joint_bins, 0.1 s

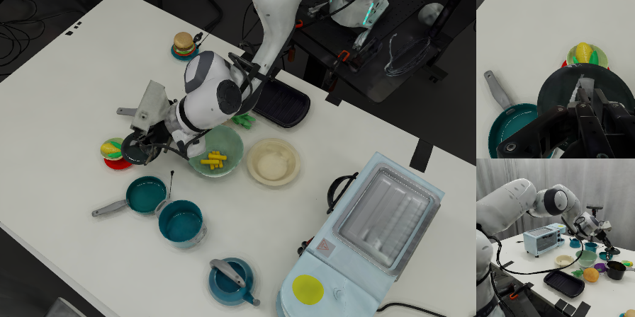R joints 13 62 -12 -65 -47 142 -81, 858 -16 147, 46 -53 -71, -80 -59 -7, 12. Camera 995 513 981, -31 -34 -89, -74 67 1

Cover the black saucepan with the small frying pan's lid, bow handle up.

128 128 128 128 128 128 128 0
